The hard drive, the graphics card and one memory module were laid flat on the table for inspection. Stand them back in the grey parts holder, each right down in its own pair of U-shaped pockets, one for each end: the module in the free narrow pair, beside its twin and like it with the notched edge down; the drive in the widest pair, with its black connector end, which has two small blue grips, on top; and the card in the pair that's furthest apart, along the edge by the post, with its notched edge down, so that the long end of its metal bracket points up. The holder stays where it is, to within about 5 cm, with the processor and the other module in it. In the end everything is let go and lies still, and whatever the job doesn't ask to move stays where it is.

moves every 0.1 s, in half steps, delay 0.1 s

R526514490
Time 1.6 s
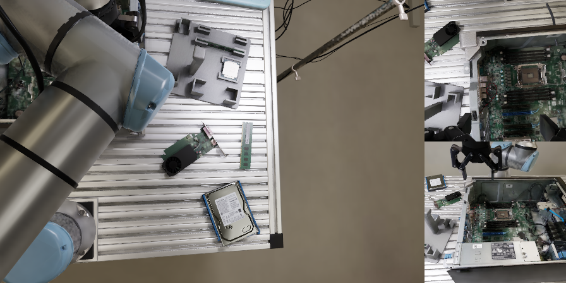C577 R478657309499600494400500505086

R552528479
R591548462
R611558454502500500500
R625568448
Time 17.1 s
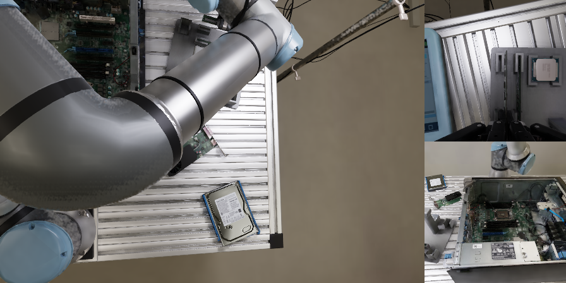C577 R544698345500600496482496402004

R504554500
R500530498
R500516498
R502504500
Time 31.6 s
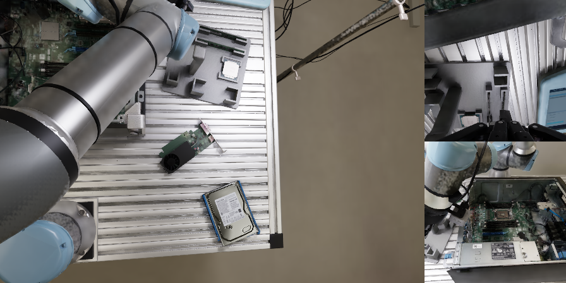C577 R522684345548587499518491598000

R508488478510502508514
R515478456520506516510
R529458420537512531528
R534448403545516539516
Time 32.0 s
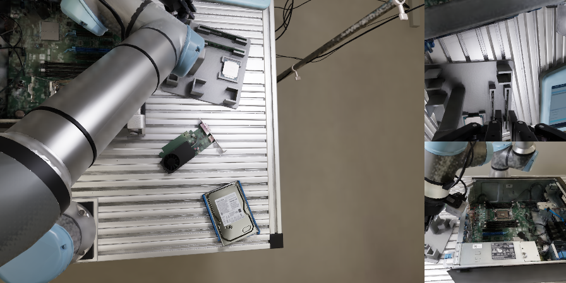C577 R524682340542590505521485597012

R540444385551520549524
R538452385549520551513
R540464381545520555507
R542472379543520557500
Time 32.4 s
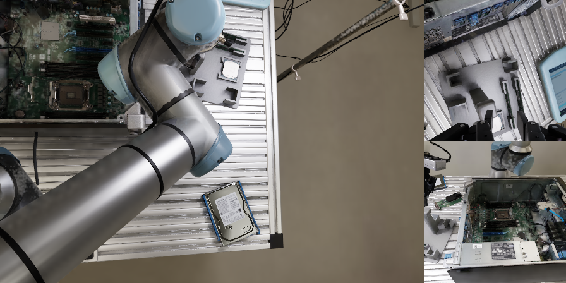C577 R530673320515594530540466585035

R542496379539520561500
R542512377539520563500
R538538385531516563500
R538550393527512560500
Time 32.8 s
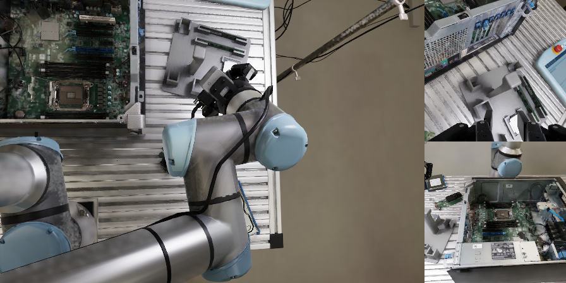C577 R538673297484584553564468570036

R534576401521510556500
R534590403521510556500
R531602411517506552500
R529602418515504548500
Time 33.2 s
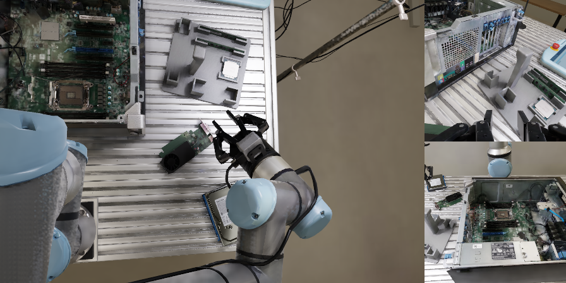C577 R544687279461565565577485562036

R521580438509502536500
R515558454506502526500
R508526480502500512500
R504510490
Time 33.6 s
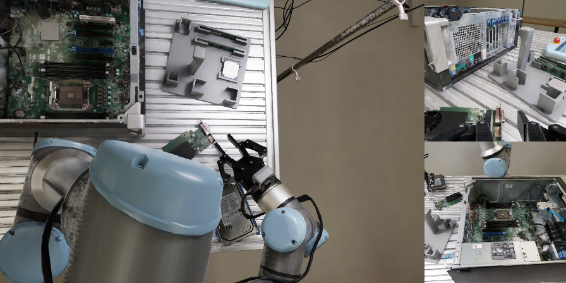C577 R547701268449551569580499560036

hold
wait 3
R496526506
R492554512
R492570510
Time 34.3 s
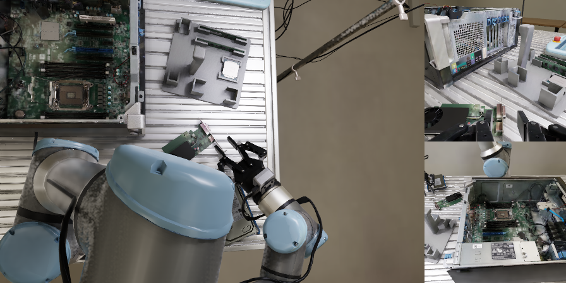C577 R547706269448550569580499560036

R496562504
R498540502
R498524502
R498508502
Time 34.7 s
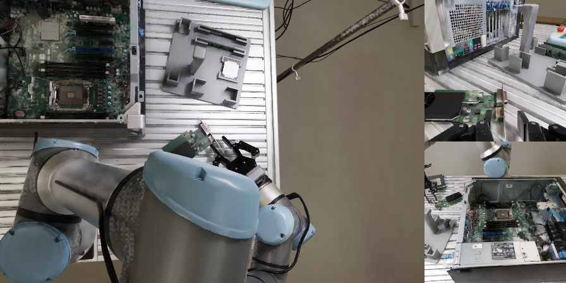C577 R547714269448550569580499560036

R498506500
hold
hold
hold
R498502500502500500464
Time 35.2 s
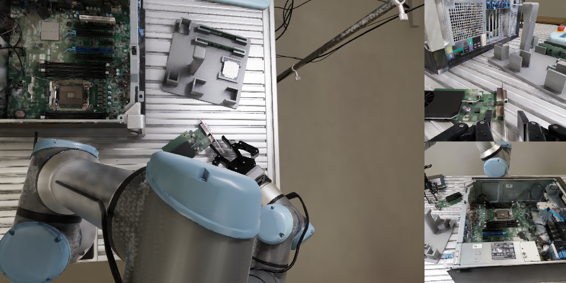C577 R547715269448550569580499560036

R500500500500500500464
R500500500500500500465
R500500502500500502480
R500500500500500500495
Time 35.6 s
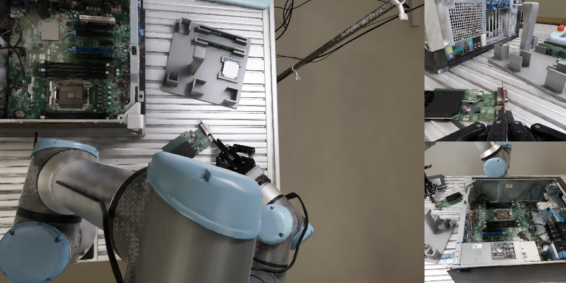C577 R547715269448550569580499560004

hold
hold
hold
hold
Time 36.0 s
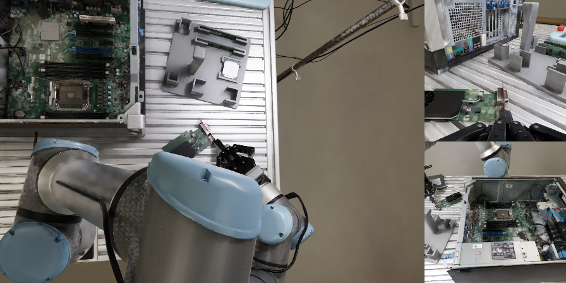C577 R547715269448550569580499560002

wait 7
R500492500
R500486500
R500482500
R500484500
R502490500
R502496500
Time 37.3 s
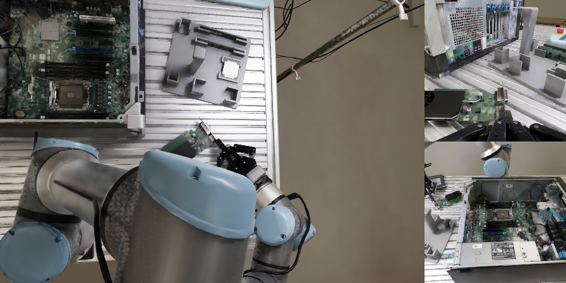C577 R546712269448550569580499560002

hold
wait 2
R500484502
R500470502
R496442508498500486497
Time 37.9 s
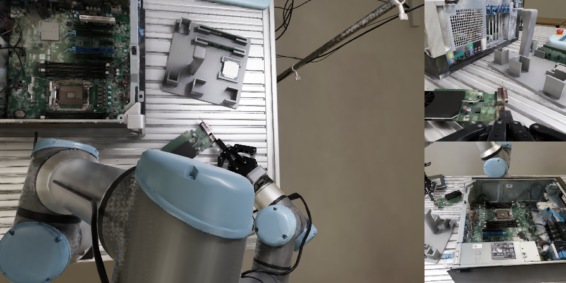C577 R547710269448550569580500560002

R492428514494498470497
R486408526485496446497
R485402534481492434497
R479398548475488426497
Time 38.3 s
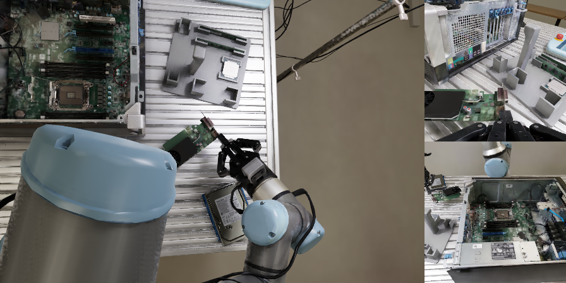C577 R545697272460564565577486562002

R475400556473486428497
R469396571465484425497
R465392579461482423497
R463390585455478425497
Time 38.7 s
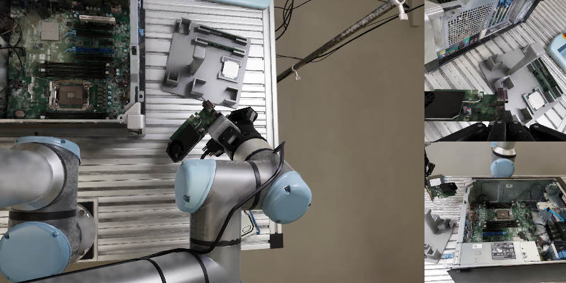C577 R541678283492588548559466573002

R463394585453476431497
R463402591449476439497
R466410595451480447497
R466434607457484459497
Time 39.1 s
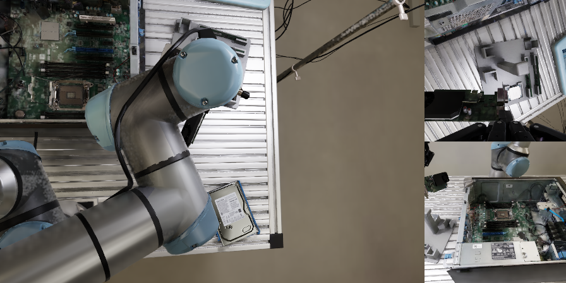C577 R534659299526594520532472590002

R466454613463486467497
R466486627474490478497
R466502635482494484497
R470520635490496490497
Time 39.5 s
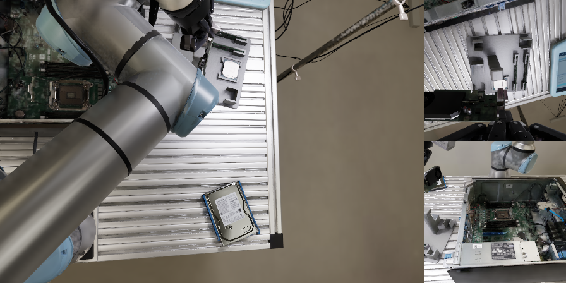C577 R528652320544590503520487597002

R470522633490496492497
R478542602492498494497
R481560580494498496497
R491588538
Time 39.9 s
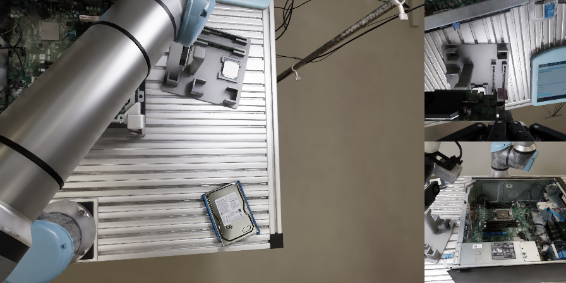C577 R523657342548588498518492598002

R494600522
R498608502
R498606502
R500582500
